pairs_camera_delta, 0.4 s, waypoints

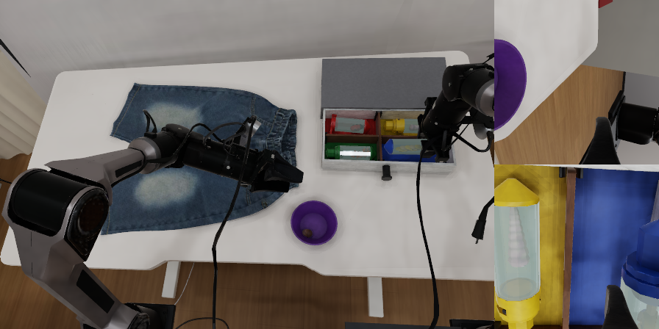R 393 -41 813, 10 45 89, -6 89 -44, 35. L 80 30 697, 93 30 21, 32 -36 -88, 53. Camera 856, -14 -41 -90

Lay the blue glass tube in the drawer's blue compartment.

R: position x=+12 y=-4 z=+11 rotation rx=+1.7 ry=+2.5 rz=+1.2 grip=-35 | L: position x=+0 y=+0 z=+0 rotation rx=-0.1 ry=+0.0 rz=+0.0 grip=+1
